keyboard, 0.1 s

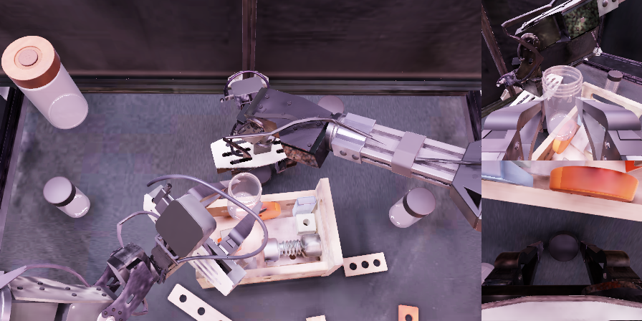R 31 731 267, 1 100 0, -97 1 -24, 52. L 2 570 171, 69 24 69, 70 2 -71, 36. Camera 752, 0 93 36, 100 0 0

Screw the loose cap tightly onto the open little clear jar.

R> d1 f1 s1 L> x36
